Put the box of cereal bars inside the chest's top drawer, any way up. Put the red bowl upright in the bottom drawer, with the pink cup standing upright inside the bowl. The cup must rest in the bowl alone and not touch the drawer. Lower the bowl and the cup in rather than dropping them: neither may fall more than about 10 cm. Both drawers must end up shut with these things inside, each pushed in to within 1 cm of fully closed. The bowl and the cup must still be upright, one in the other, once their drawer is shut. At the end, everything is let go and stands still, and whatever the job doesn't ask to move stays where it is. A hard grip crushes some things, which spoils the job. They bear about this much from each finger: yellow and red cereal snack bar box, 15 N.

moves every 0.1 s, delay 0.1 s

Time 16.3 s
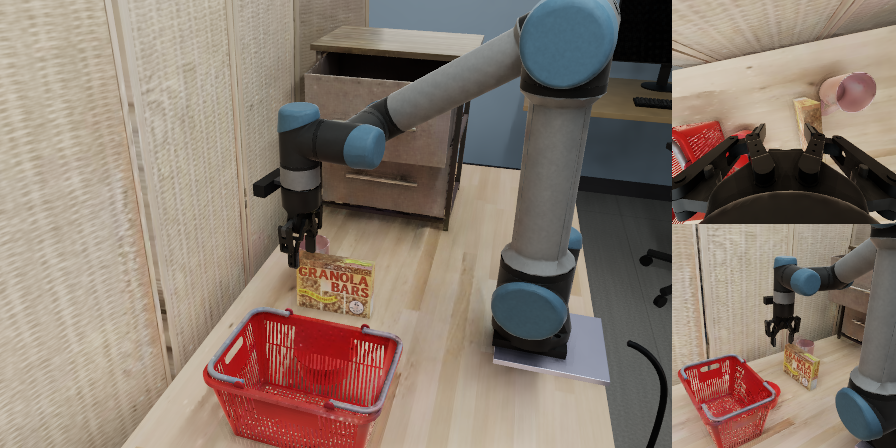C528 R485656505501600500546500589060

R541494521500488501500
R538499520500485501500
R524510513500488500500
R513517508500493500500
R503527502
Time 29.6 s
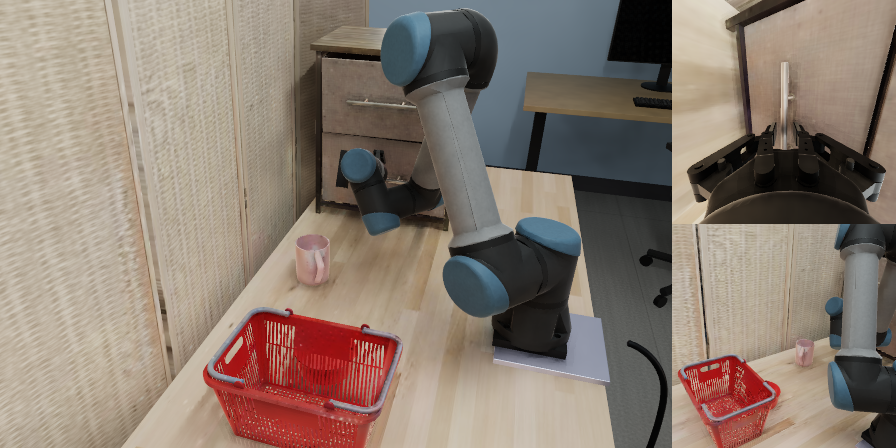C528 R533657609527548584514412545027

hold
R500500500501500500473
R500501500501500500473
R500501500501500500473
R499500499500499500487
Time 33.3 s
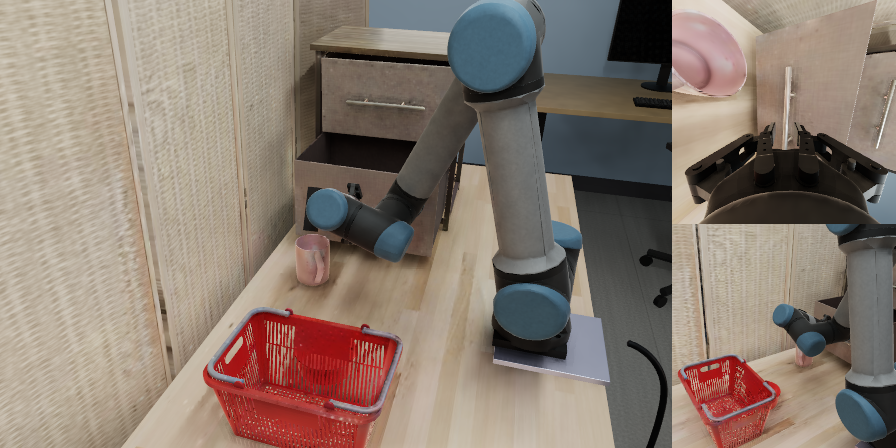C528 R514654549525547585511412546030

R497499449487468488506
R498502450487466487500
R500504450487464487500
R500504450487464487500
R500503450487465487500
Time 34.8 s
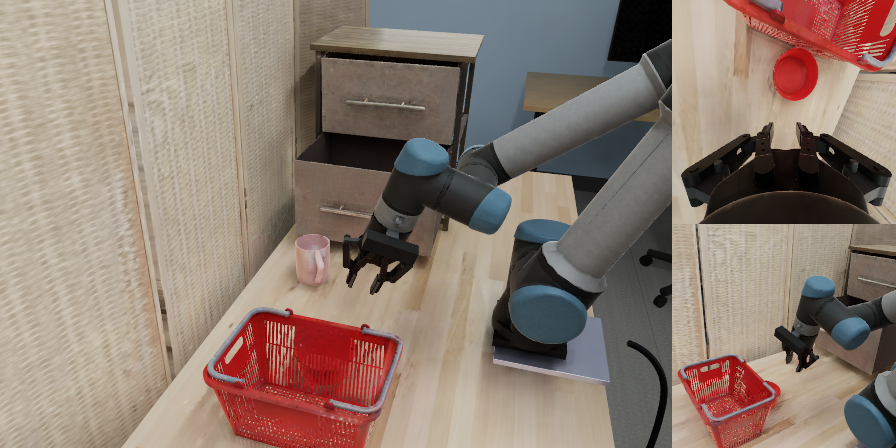C528 R512657479471595513404471503036

R497521465491475491500
R495534479495485495500
R493540488497493497500
R494536496
R496527497
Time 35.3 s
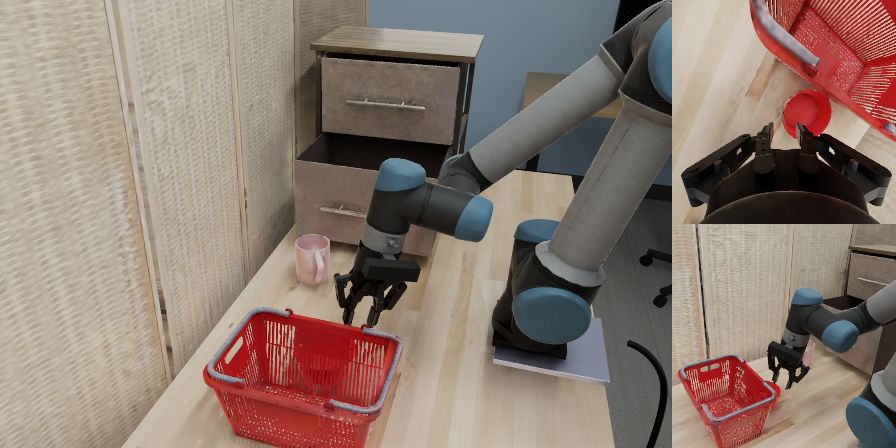C528 R510670467480598496404479479036

R499513499
R500507499
hold
hold
R500506499
R499512498
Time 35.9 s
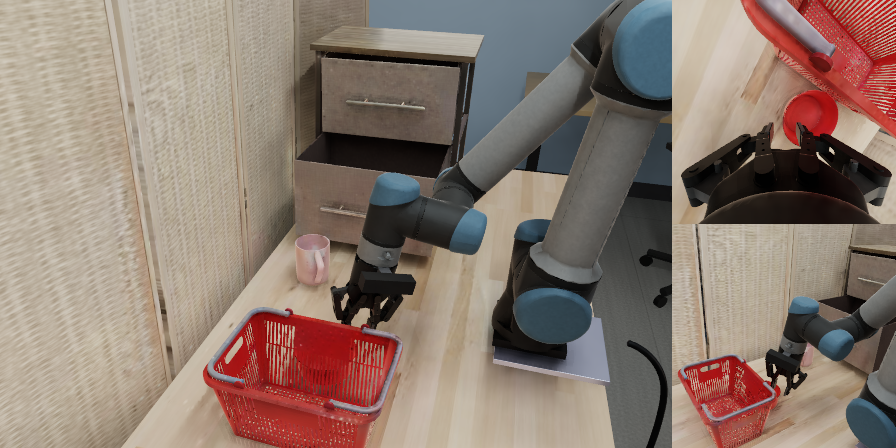C528 R509674467480598496404480479036

R497523497
R495530497
R496528497
R497521498
R500511498
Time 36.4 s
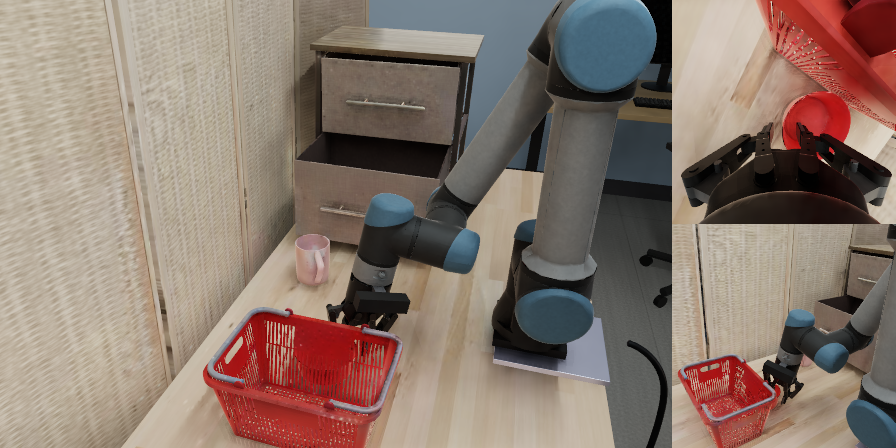C528 R507684466480598496404479479036

R501506499
R502501499
hold
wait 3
R500501500500500500464
R500501500500500500464
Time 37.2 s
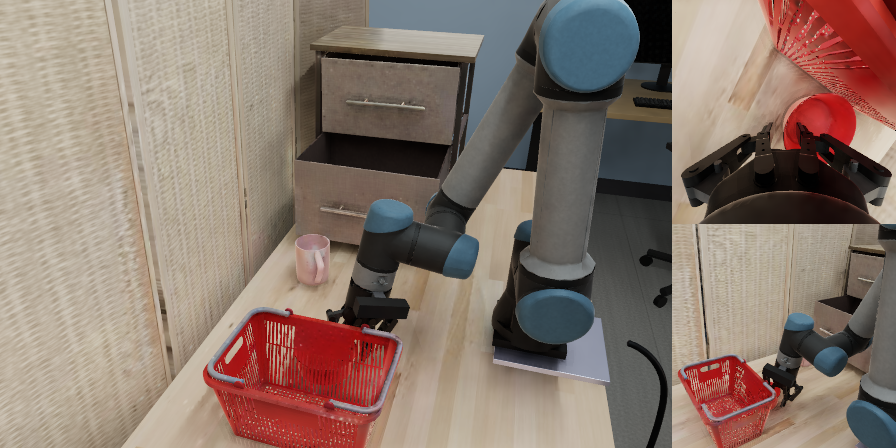C528 R508686466480598496404480479036

R500501500500500500464
R500500500500500500478
R500500500500500500492
hold
R501496502
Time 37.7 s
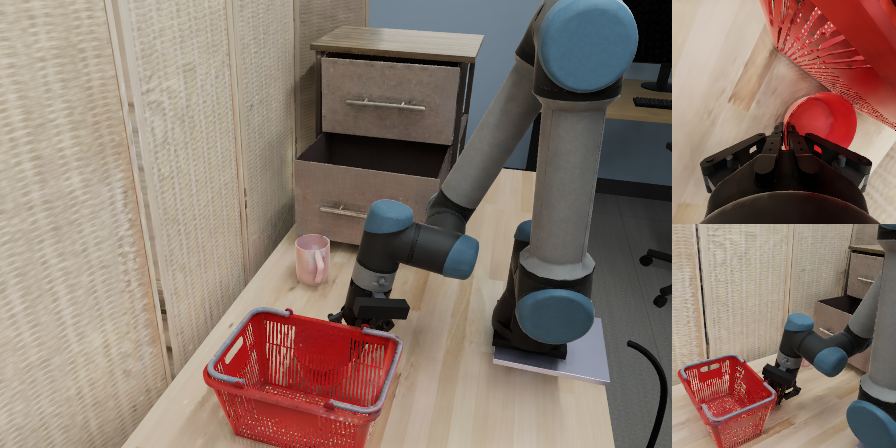C528 R508686466480598496404480479005

R501492505
R503480510
R504472515
R503464518
R502464518
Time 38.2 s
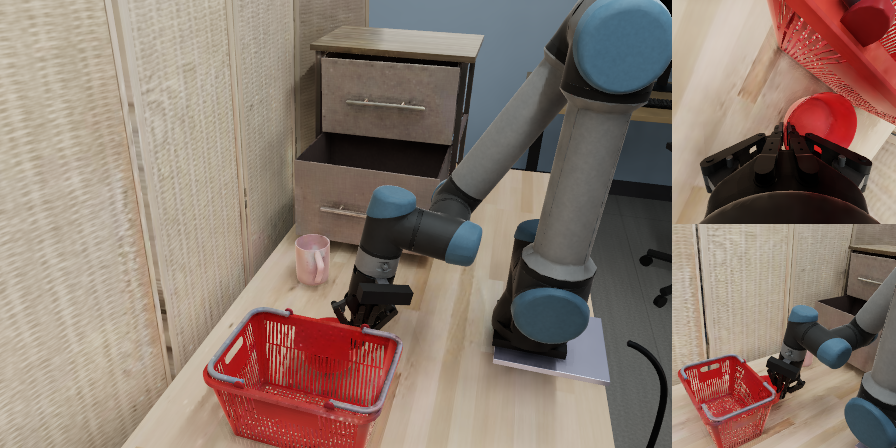C528 R510680469481598496404480479005

R501472513
R500480510
R498490505
R497494503
R497497501
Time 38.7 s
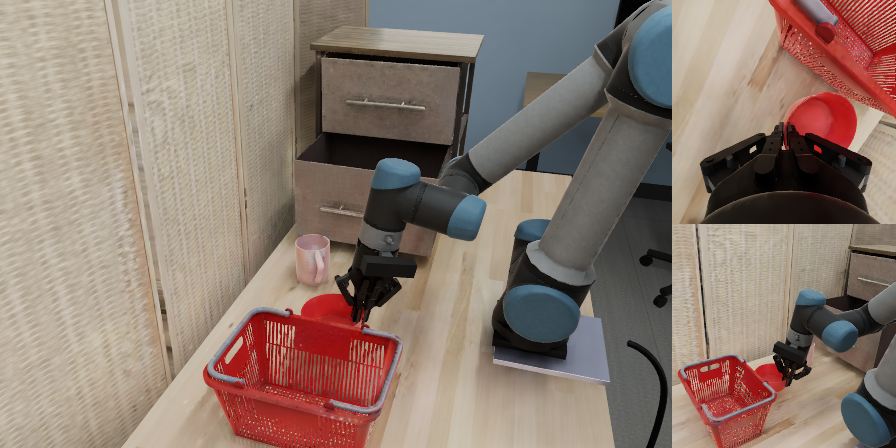C528 R511671474481598496404480479005

R498498502
R498498502
R498498501
R498498500
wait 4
R500493500
R500487500
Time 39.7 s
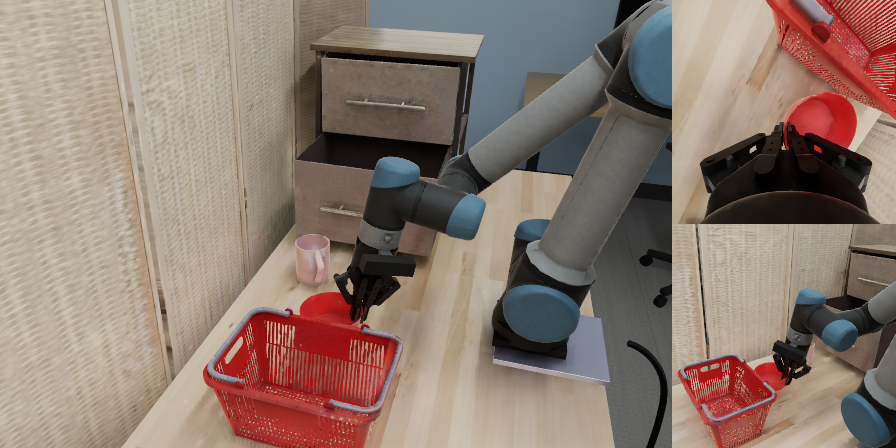C528 R510670474480598496404480479005

R501476507500502501496
R503471514500504500496
R507461532500509500496
R510456544500512500496
R512452556500516501496
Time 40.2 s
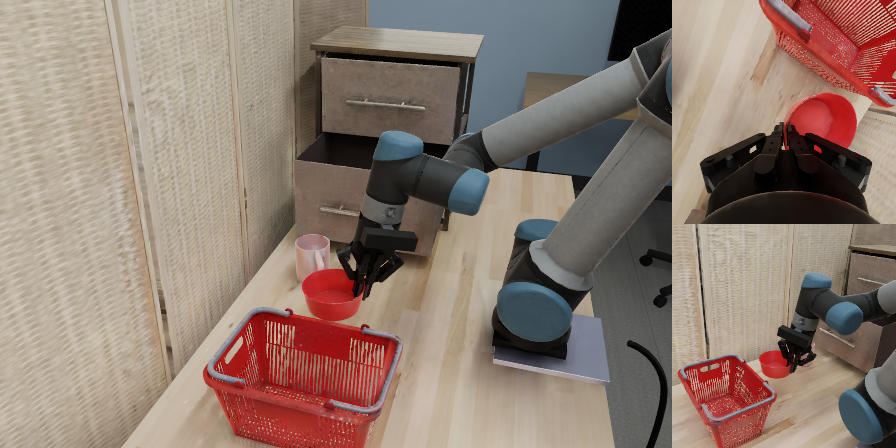C528 R512657481480598497403480486005

R513453558500516501496
R513453560500517500496
R514453559500517500496
R514453560500517500496
R514454561500516500496
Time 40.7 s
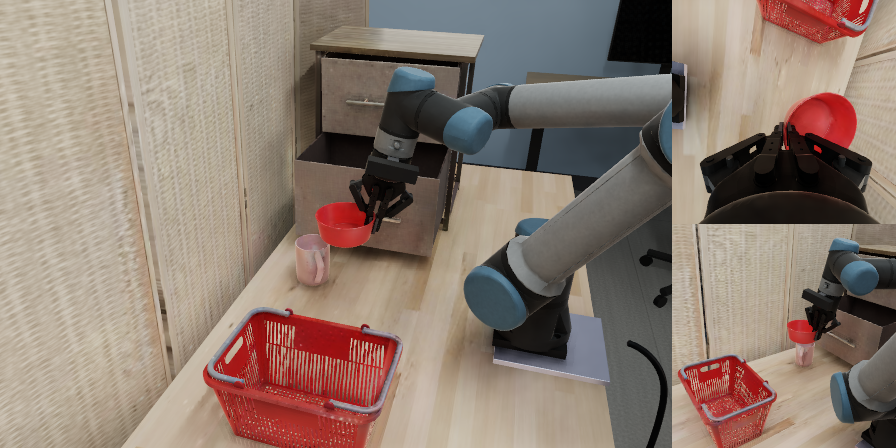C528 R518636507479598502403479511005

R514460564500513500496
R515465566500511500496
R517474570500507500496
R517480571500505500496
R517486573
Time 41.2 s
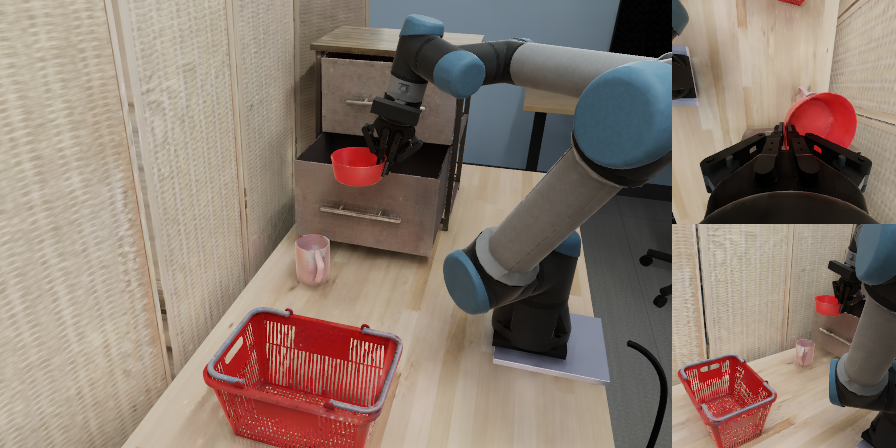C528 R526619536480598506406479528005

R517488574
R517490574
R517492572
R515504561
R512515551
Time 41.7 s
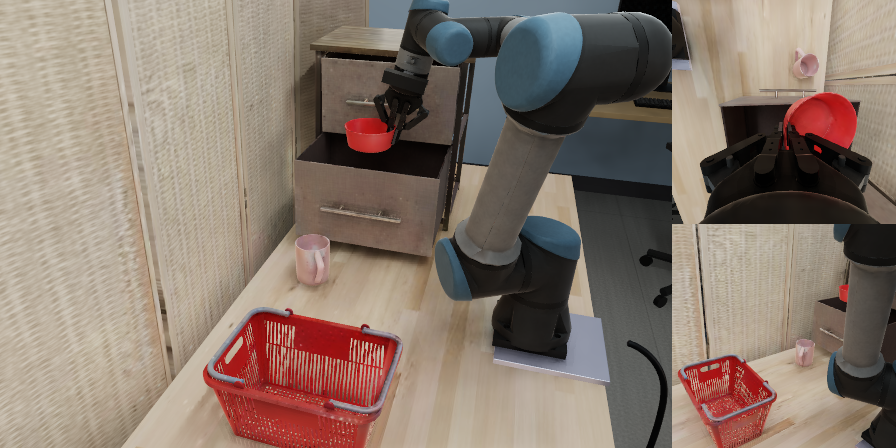C528 R534614568480598507407479529005

R508539534
R506555524
R505571514
R504575511
R503578508
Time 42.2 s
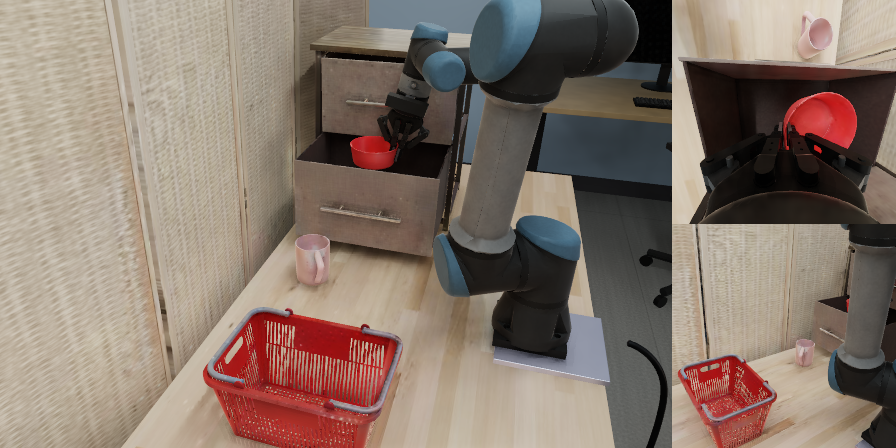C528 R537634582480598507407478529005

R503578506
R502571503
R502565501
R501548499
R501537498
